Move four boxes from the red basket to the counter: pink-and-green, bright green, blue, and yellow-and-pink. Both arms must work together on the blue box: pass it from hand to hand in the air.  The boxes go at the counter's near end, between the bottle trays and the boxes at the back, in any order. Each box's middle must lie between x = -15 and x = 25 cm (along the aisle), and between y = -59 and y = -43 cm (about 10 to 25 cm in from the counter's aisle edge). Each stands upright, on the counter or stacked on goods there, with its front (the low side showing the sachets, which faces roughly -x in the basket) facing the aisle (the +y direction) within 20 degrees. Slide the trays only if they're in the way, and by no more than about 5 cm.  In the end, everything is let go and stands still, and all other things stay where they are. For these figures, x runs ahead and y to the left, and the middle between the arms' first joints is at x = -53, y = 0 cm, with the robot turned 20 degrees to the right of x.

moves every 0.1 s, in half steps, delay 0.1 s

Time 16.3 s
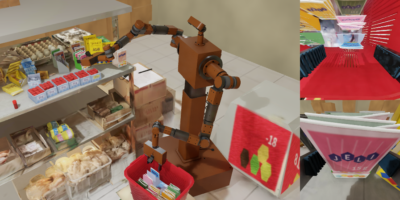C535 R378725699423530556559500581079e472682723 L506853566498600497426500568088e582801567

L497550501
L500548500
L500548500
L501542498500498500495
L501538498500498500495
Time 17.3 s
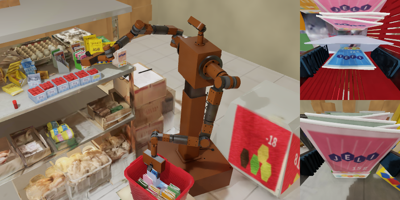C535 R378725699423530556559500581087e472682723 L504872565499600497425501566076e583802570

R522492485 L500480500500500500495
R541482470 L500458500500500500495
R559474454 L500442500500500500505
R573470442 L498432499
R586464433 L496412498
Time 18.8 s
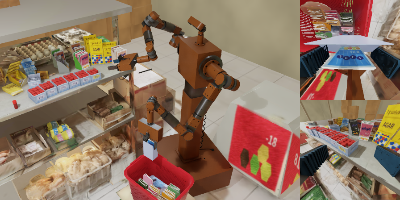C535 R435714656408530524525499597087e494663710 L499809569499600498424501565076e557788570

R573540442498448499500 L427418542501492503500
R568550445500446500500 L428420545499494502500
R564556447500448500500 L431422544499494502500
R562572448501448498500 L431420548
R555584450501448498500 L433420554500496500500
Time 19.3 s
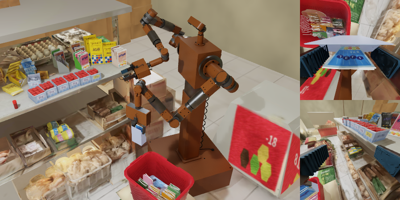C535 R456728638409530471470500595087e490662715 L479786581498600498420500560076e534768580

R549598452502448501500 L437420560
R546606455502448501500 L443420565499496502500
R545608456501450498500 L454426565
R544606458501452498500 L460434566
R532580472503464499500 L471452551
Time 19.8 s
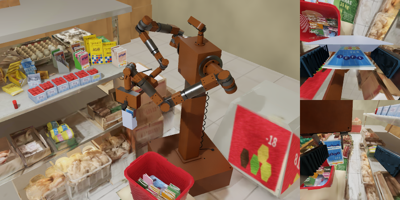C535 R469753624434530431428500569087e482673715 L464767597499600497418501557076e521748591

R521556483503476499500 L482466536e486460533
R508524491500490500500 L493484516
R500508500 L498494505
hold
hold
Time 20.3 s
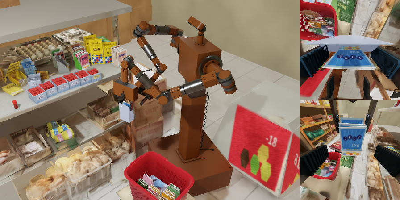C535 R474763621446532422418500557087e478681715 L461761604498600497418500557076e519740597

hold
R486504481
R471510461
R463514455499498502500
R462516453
R465516456
R471514461
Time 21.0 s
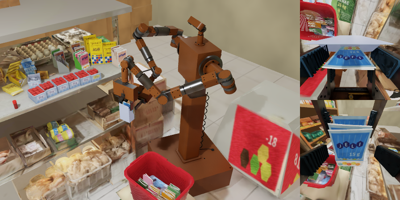C535 R465765611445531422418501558087e477685714 L461761604498600497418500557076e519740597

R476514465500500500495
R479514469500500500495e493528495
R489508484500500500490e494520499
R499504497501500498490
R500500500500500500490
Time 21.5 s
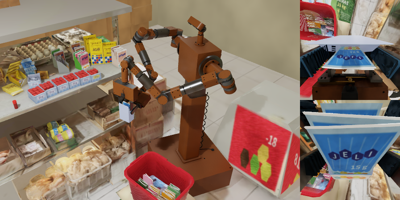C535 R460769604446531422418500557078e477690712 L460761604498600498418500557076e519740597

R498498499500500500490
R500500500500500500495
R500500500500500500495 L500500500500500500514
R500500500500500500495 L500500500500500500512
R500500500500500500505 L500500500500500500507
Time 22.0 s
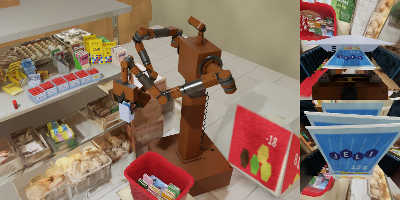C535 R460769604446531422418500557077e477690712 L460761604498600498418500558084e518740597

hold
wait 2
R516500522 L485490478
R532500547 L470482459
R524470570500512500500 L491486426
R510438583500524500500 L515494406
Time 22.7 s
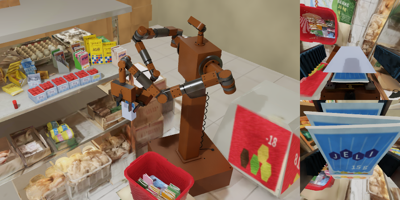C535 R464769609446531422418500557077e476689713 L458760600499600497418500558088e518736594

R487408571500532500500 L552518411
R465394559500538500500 L586536424
R456384555499540502500e520434524 L594556434
R456386555499540502500e519440526 L592562435
R451392557499544502500 L589572441501502498500
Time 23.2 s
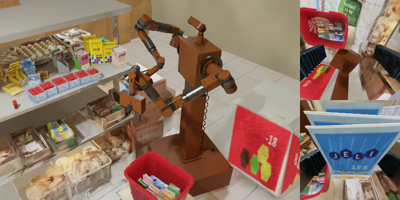C535 R458744629422532446443500582077e482670719 L475766577498600497418500558088e526753579

R448394560499546502500 L585580445501504498500
R442406562499548502500 L582586446500504500500
R437416564499552502500 L580586448500504500500
R435430563497552501500 L581588450
R433442564498552499500 L582588448501504498500
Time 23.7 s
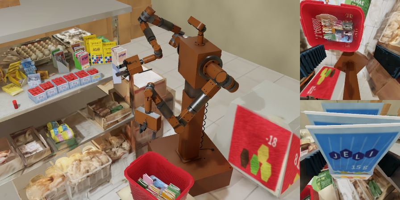C535 R441719647406531487486500599077e487660721 L497787563498600497420500561088e544775569

R430450565500552500500 L583588449
R431454564500552500500 L583588449499504497500
R417462564500550500500 L583588449499504497500
R405468568500548500500 L584586447500504500500
R396482564500538500500 L583588449500504500500e617546488
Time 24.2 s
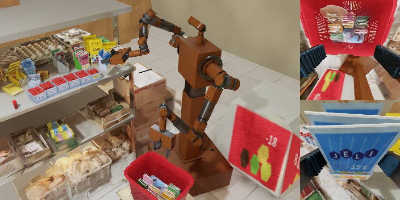C535 R421706665410531532534501594077e489663716 L518809549498600498423500564088e571792561

R388496556500528500500 L583590449499504497500e616538494
R385504554500522500500 L570600459
R384508552500518500500 L560610463
R403528543500514500500 L543614477501502498500
R429546532501512498500 L525612487
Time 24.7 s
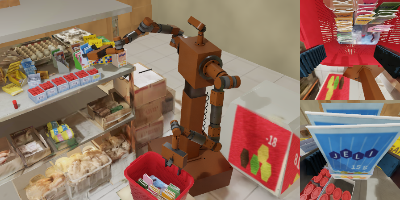C535 R391704680420530552555501584077e485675711 L534835538497600498425499566088e599801559

R463566514501506498500 L515588496
R493582501 L507558499
R497572501 L502528501
R499560502 L502506501
R500540500
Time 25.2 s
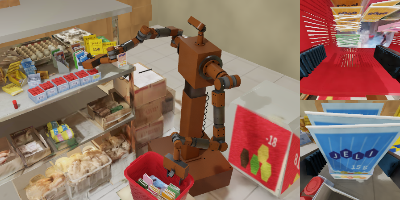C535 R384722681422531554557500582077e482688707 L536852536497600498425500566088e608803562

R500524500
R500510500
hold
hold
hold
R500500500500500500514 L503524499
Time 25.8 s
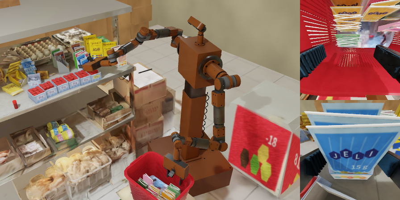C535 R384726681422531554557500582077e481690707 L536852536498600498425500566088e608803562

R500500500500500500511 L506546496
R500500500500500500507 L508550497
L505546498499502497500
L503546499
L500546500
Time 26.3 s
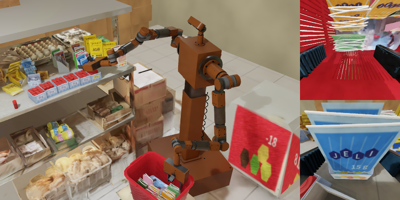C535 R384726681422531554557500582087e481690707 L537862535498600497426500567088e611804563

L500542500500500500495
L502538501500500500495
L502520501500500500490
L502504501500500500490
L500500500500500500490
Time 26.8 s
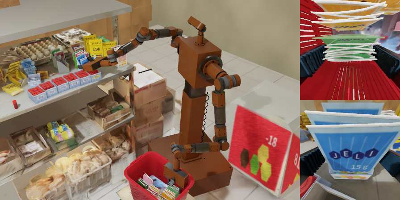C535 R384726681422531554557500582087e481690707 L538871535498600497426501567076e612804565

L500500500500500500490
L500500500500500500495
R522492485 L500476500500500500495
R541482470 L500452500500500500495
R559468456 L496428498500500500505
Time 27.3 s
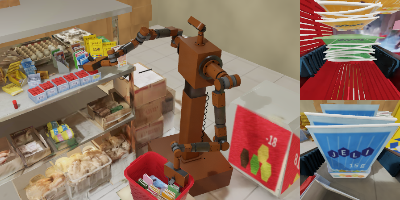C535 R386725681422530555558500582087e482689706 L538868536499600497426501567074e611804564

R570460450 L496412498
R578448442 L496394498
R584438437 L496380498
R598452431500484500500 L493370497
R604470432500472500500 L492370499
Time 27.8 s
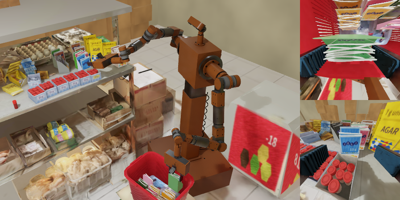C535 R407713665421530553556500583087e493682699 L538841536500600498426501568074e604801559

R600492446499460502500 L477374507
R599512449499450502500 L463378519
R593522458500448500500 L440392537498496504500
R593524458500448500500e483466545 L422408553498496504500
R589532456500450500500e483480534 L414430563501496503500
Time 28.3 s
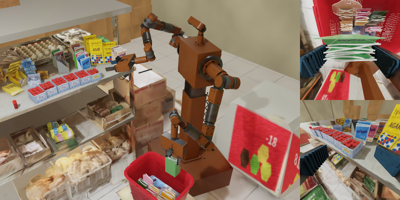C535 R434715651406530517518500598087e492666710 L530810541500600497425502566074e581794556

R587540455501448498500 L402442569
R580548456500448500500 L401446572499496502500
R574558456500448500500 L403446573
R566574455500448500500 L403446573502496501500
R559584454500448500500 L404446574
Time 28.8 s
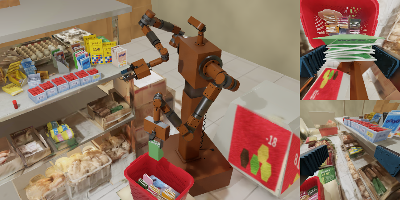C535 R456728638410530470468500595087e487664716 L505796560499600497422501562074e553783567

R552596455503448499500 L404446574499496502500
R548604455503448499500 L404446574
R544606460501450498500 L406444575500496500500
R543602462501452498500 L408444576
R529576473503468499500 L418438578499498502500
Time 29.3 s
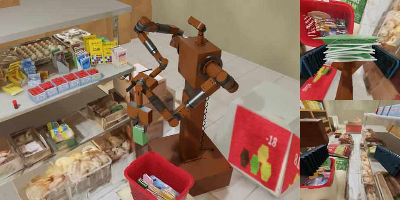C535 R470753625435530430427500568087e479675717 L480782579500600497419501559074e533766581

R521554483502478501500 L425432583499496502500
R510524491500490500500 L435428583
R502508501 L447424582
L464440563
L476458544
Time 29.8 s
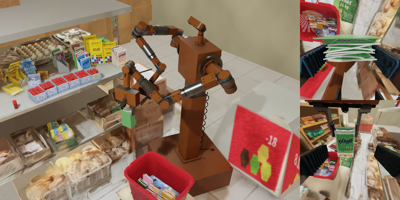C535 R474763622446532422418499557087e476682717 L463765600499600497418501557074e520746594

L490478522
L498492505
hold
hold
R485510480
R471518461
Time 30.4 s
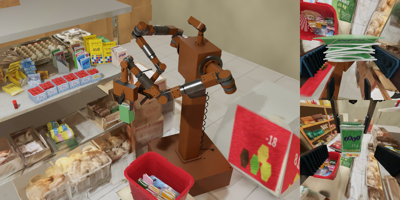C535 R473763621445532422418500557087e476683717 L461762604499600497419501558074e519741598

R464522452498500499500
R463524449
R466522457
R472518459
R477514464499500502495
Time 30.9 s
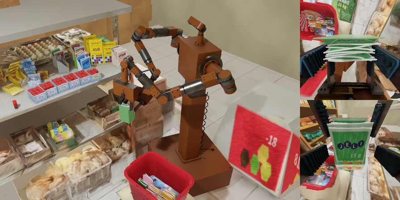C535 R464768609445531422419501558087e475689715 L461762604499600497418501558074e519740598

R479514469499500502495
R488510484500498500490
R497502497500500500490
R500500500500500500490
R503500499502500501490
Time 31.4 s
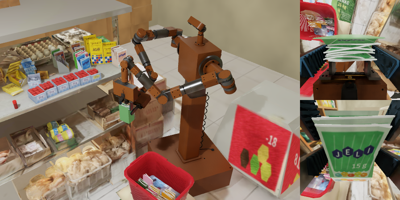C535 R460770603446530422418501557075e476693713 L461762604499600497418501558074e519740598

R500500500502500501495
R500500500500500500495e493506506
R500500500500500500495e493508506
R500502500502498501505
hold
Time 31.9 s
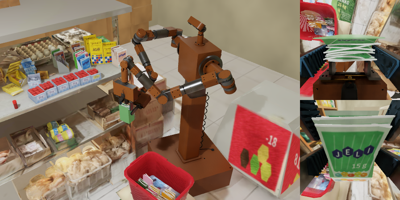C535 R460770603445530422418501558075e475693713 L461762604499600497419501558074e519740598

L500500500500500500514
L500500500500500500515
L500500500500502500509
hold
hold
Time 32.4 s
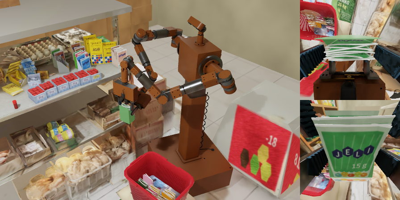C535 R461771603446531422418501557075e475693713 L461762604499600497418501557088e518740597

hold
R517500525 L485490478
R534500548 L470482459
R525468568500512500500 L490484428
R508434582500524500500 L512492407
R485406570498532499500 L552518411
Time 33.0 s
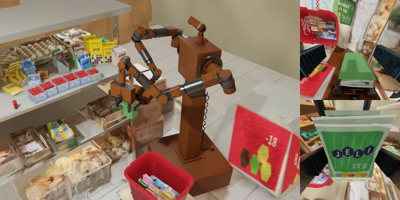C535 R465767616441532426422500562075e475688716 L458759593498600497419500558088e519738591

R464392558498538499500 L585536426
R457382553499538502500 L588558429502512501495
R459382554499538502500e517436525 L580566428501526503495
R455384557499542502500e518444523 L565574430499538502495
R453392562498546499500 L553578434499546502500
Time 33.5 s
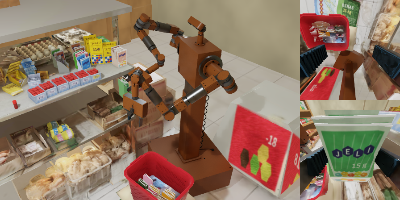C535 R456739632418532452449500586075e480670721 L478770573496600498428499569083e529757575

R452406571498548499500 L542574440499548502500
R447412575499552502500 L538574442499548502500
R449428578500554500500 L537572444499550502500
R452438580500554500500 L536572442499550502500
R451446581499552502500 L536572442498548504500e577540444
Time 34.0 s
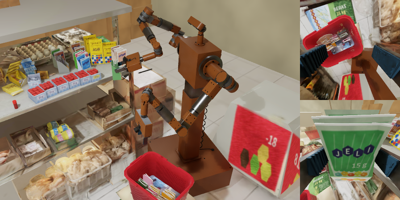C535 R442717651405531491491500600075e485661723 L487787560493600500463497593081e545771558

R449450582499552502500 L537572444498548504500e580534448
R439458589500552500500 L537574446499550502500
R429464593498550499500 L538572442497550501500
R415480594498540499500 L540572443499550502500
R407494593500530500500 L540572443499550502500
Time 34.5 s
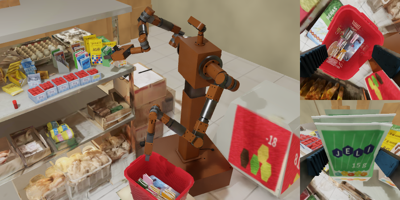C535 R428705674412531536538501592075e487660722 L496806546490599503511498599081e566778543

R404504591500526500500 L538576442497548501500
R405508587500522500500 L537578444499548502500
R427530566500516500500 L534596452499546502500
R451554548500512500500 L530610456497542501500
R475574522 L519616476500528500500
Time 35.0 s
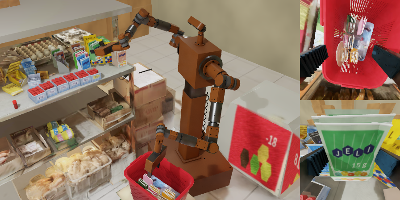C535 R402707698423531556559500581075e477666730 L504830530489599507558500581081e586780533

R493582506 L508616491501514498500
R500566500e491526492 L502586501501506498500
R502546501e494516493 L498554505
R500528500 L498528504
R500522500 L501508503
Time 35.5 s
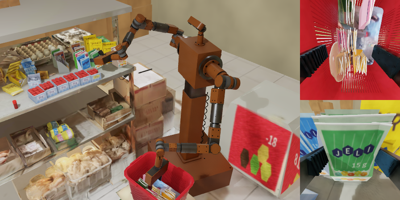C535 R400724699424531557560500580075e473674729 L506852528491599509566499575081e590784536

R500512500
R500504500
hold
hold
R501500498500500500514 L497520503
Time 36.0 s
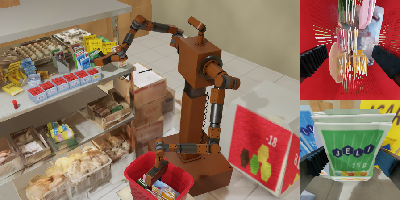C535 R400725700424531557560500580075e472675729 L506853528491599509566499575081e590784536

R501500498500500500514 L492542508498502499500
R500500500500500500508 L494548508
L495544507
L496544505
L497544507
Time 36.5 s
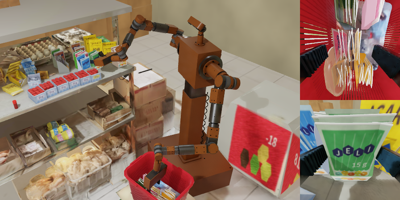C535 R400725699424531557560500580087e472675728 L504861529490599509567500575081e588786539

L498540505502502501495
L498538505502502501495
L499520502500500500490
L499504502500500500490
L500500500500500500490
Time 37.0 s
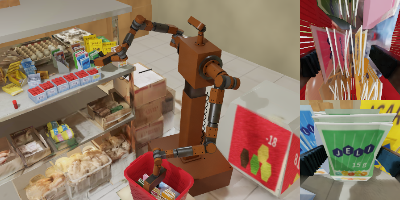C535 R400725699424531557560500580087e472675728 L503871530490599509567499574071e586788542

L500500500500500500490
L500500500500500500490
L500500500500500500490
L499500502500500500490
L500500500500500500495
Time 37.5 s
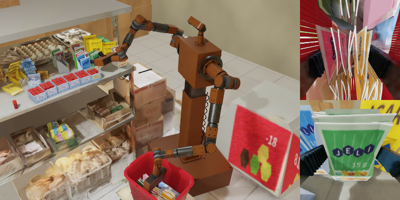C535 R400725699424531557560500580087e473675728 L503871531490599509567499574058e586788542

R521492483 L500476500500500500495
R542484468 L500454500500500500495
R560470452 L501430498500500500505
R570460445 L499414497
R581450435 L497394497
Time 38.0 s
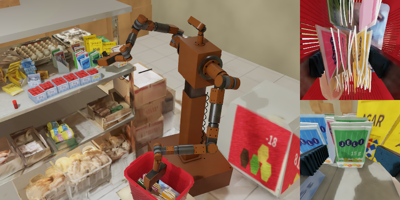C535 R410721693424531558560500580087e477673723 L504861532491599510567499574058e587786539

R588442429 L497378497
R591454417500484500500 L495372498
R588472409500470500500 L496376498
R578496412500458500500 L489374510
R563516416500450500500 L484380521
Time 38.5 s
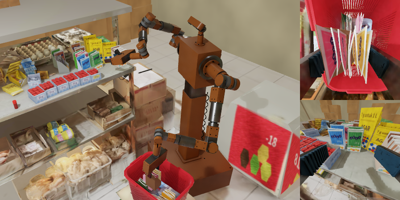C535 R433711672416530546548500588087e489666713 L503829532491599510567499574058e583778532

R559524421500446500500 L467386545499498502500
R555526424500446500500 L458396562
R554532427500446500500 L450412581499498502500
R552538431500448500500 L445426587499496502500
R553550434500448500500 L443428595501496503500
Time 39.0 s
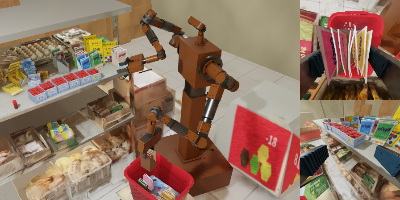C535 R448719650405531499499499600087e490662715 L495802547491599509565499576058e567770535

R553558438500448500500 L443430595
R553572443500448500500 L443430595499496502500
R551582448500448500500 L443430595
R551596453503446499500 L442430597502498501500
R549604458503448499500 L443430595502496501500
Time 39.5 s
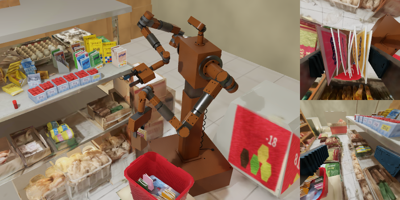C535 R461734635415530457455500589087e486666717 L481785569490599508562500578058e546763548

R547606462501450498500 L445428596
R546604464501450498500 L445428596499496502500
R533580475502464501500 L447432592
R522556485502478501500 L449434591500498500500e445438585
R511528494501490498500 L465452565e461456570
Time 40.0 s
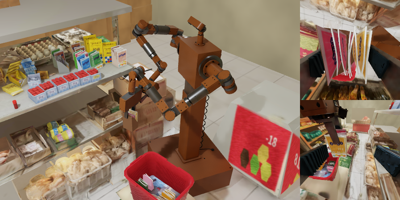C535 R473760624442531425420500561087e477680718 L467768594490599508559499581058e527748566

R503508499 L475464548499498502500
L489484521
L497494507
hold
hold
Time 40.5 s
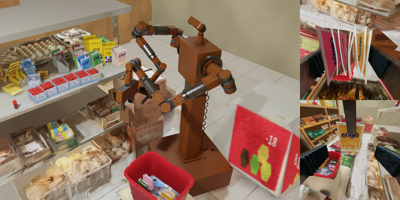C535 R475763623446532422418500557087e476682718 L461760604489599507558500582058e521741576

R485506478
R471510457
R464514447
R464516443
R467518451
R472516459
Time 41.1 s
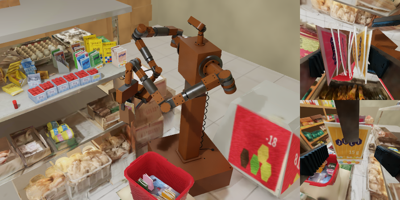C535 R466765611446531422418501557087e476687715 L461760604489599507558500582058e521741576

R477516464499500502495
R478514466499500502495e498530490
R488510482500500500490
R497502497500502500490
R500500500500500500490
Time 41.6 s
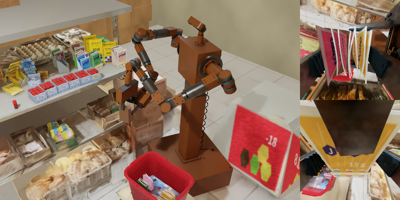C535 R461769604445531422418500557078e476692713 L461760604489599508558500582058e521741576

R500500500500500500490
R499500502500500500495
R500500500500500500495
R500500500500500500495 L500500500503500499514
R500500500500500500505 L500500500502500501511
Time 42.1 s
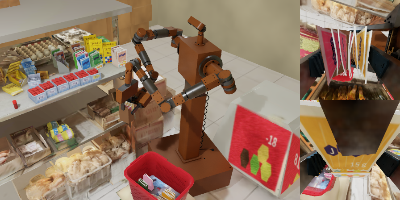C535 R462769604445531422418501557075e476692713 L461760604489599508558500582058e521741577

L500500500500500500506
hold
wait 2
L507480494
L516460489
R479500517 L545462467
